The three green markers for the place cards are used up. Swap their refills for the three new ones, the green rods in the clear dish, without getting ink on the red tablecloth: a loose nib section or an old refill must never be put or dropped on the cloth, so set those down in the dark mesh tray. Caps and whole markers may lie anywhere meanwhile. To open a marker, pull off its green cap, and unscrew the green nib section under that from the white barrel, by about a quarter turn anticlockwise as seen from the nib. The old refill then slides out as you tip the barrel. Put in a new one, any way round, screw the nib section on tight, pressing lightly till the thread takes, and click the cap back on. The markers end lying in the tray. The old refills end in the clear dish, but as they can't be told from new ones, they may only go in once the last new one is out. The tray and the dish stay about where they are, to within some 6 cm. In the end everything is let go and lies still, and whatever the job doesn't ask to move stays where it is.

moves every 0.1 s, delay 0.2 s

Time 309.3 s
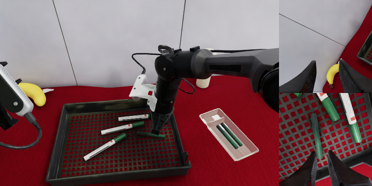C543 R514633355489599502524501597016 L437569342514533593548580464034

R492507497498496500500
R492507497498496500500
R492506497498496500500
R491506497498496501500
R491505497498496501500
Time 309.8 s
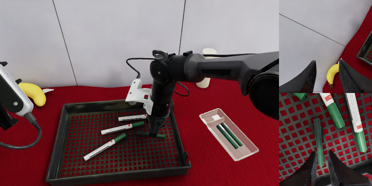C543 R512636355489599500520502598016 L437569342514533593548580464034

R492502497498497501500
R493500497
R494498497
R495497497
R495497497
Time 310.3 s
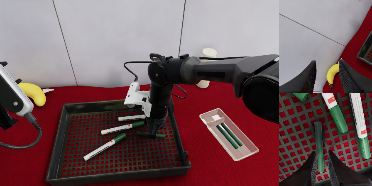C543 R511639355489599499517503598016 L437569342514533593548580464034

R495497497
R496498497
R497499498
R498499499
hold
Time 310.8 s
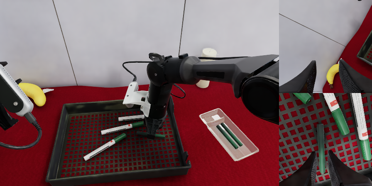C543 R510638354489599498516504599016 L437569342514533593548580464034

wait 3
R503503500
R505505500
R506508500
R507511500
R506512502
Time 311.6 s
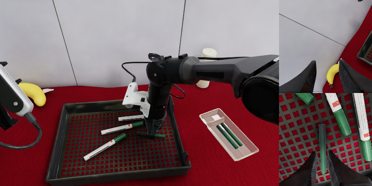C543 R510639354489599497515505599016 L437569342514533593548580464034

R505512503
R505511503
R504511502
R504511502
R503511502
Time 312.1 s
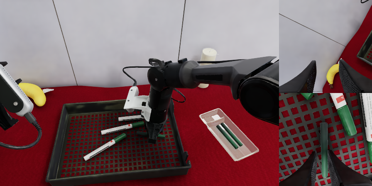C543 R510642353489599497515505599016 L437569342514533593548580464034

R503508502
R503505502
R504504502501501500485
R504504502501501500485
R504504500500501499493
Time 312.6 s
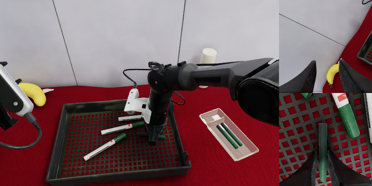C543 R510644353489599497515505599012 L437569342514533593548580464034

R503504500500500499493
R503503500500500499493
R503503500
R503503500
R503503500
R502503500
R502503500
R503503500
R502503500
R502502500
R502488500
R502474500500501500493
R507455499503506502493
R510437500508511505493
R519441501508515506493
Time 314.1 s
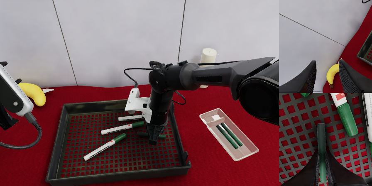C543 R512641353488599497517505598008 L437569342514533593548580464034

R528454502507517505493
R531469502505516503493
R535478501503516502493
R537482501503517502493
R533484501503515502493
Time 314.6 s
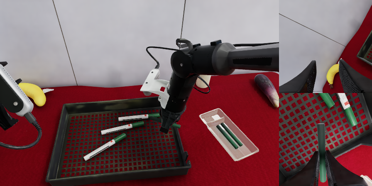C543 R523626352485599506538500592008 L437569342514533593548580464034

R534486502503516502493
R536487501503517502493
R531488501503515501493
R533490502503517501493
R535491502503518501493
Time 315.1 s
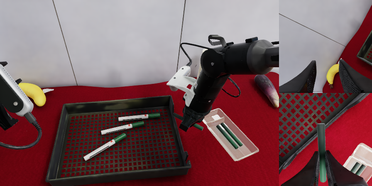C543 R539624350487599510559500580008 L437569342514533593548580464034

R529491502503515502493
R532493503502516502493
R534495502502517501493
R528495502502515501493
R524501502501514501493
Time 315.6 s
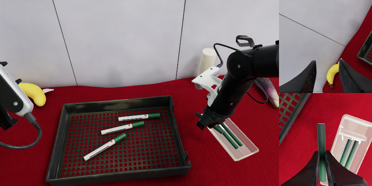C543 R552625349489599512575501566008 L437569342514533593548580464034

R520505503500513500493
R518507504500512500493
R515507504500510500493
R509509503499507499493
R504508503499504499493
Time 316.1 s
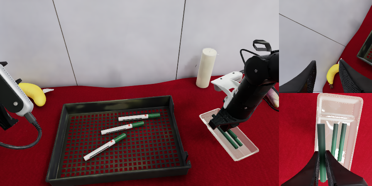C543 R562628348491599512587502549008 L437569342514533593548580464034

R501507503499503499493
R500505503
R500504504500502500493
R500504504500502500493
R500505504499502500493
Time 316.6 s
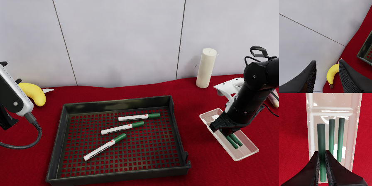C543 R564633347493599509590503544008 L437569342514533593548580464034

R499502504
R499499505
R498496506
R498494506
R498494506
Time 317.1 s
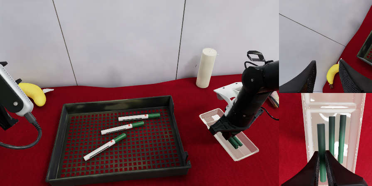C543 R565636347493600507591503542008 L437569342514533593548580464034

R498494506
R498495506
R498495504
R499497502
R499498501
hold
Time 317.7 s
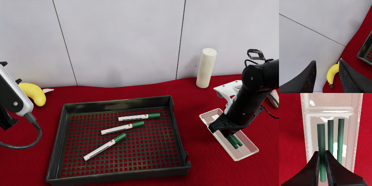C543 R565635348493599508591503542008 L437569342514533593548580464034

hold
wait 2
R500510499
R500520499
R500524499
R501525497
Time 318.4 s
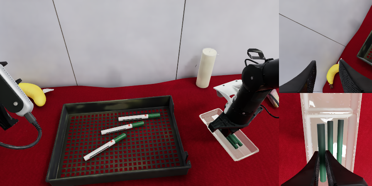C543 R564636349493599509591503541008 L437569342514533593548580464034

R501517497
R501511498
R501507498499500499514
R501506497499500499508
R501505497
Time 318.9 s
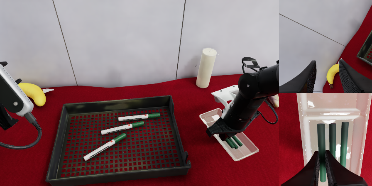C543 R564641349493599509591503541010 L437569342514533593548580464034

R501505497
R501491497
R501479496
R503463487499500500540
R504452480500499500540
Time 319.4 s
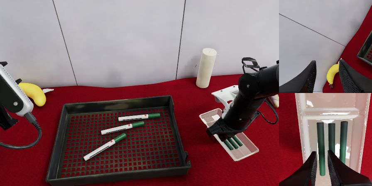C543 R564640349493599509591503541016 L437569342514533593548580464034

R505449474500499500530
R505451469499500500511
R503460470
R502468474
R500483482
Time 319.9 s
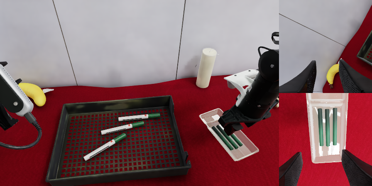C543 R567620342493599511591502541060 L437569342514533593548580464034

R499493489
R498500493
R498501495
R498501496
R498501496
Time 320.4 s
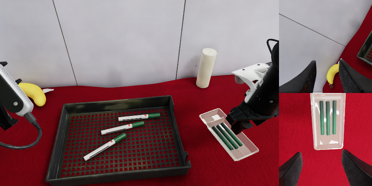C543 R568613337494599510591502541060 L437569342514533593548580464034

R498501497
R499500498
hold
hold
hold
hold
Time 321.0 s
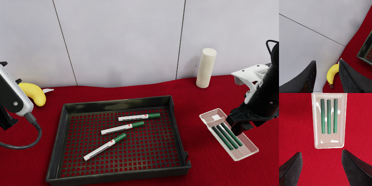C543 R567613337494599509591502541060 L437569342514533593548580464034

hold
hold
hold
hold
hold
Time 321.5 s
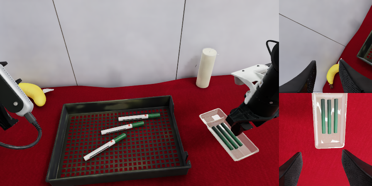C543 R567613337494599509591502541060 L437569342514533593548580464034

hold
hold
hold
hold
hold
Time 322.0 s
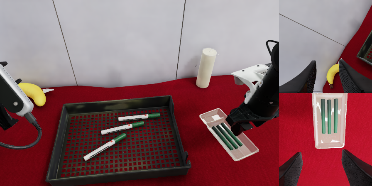C543 R567613337494599509591502541060 L437569342514533593548580464034

done
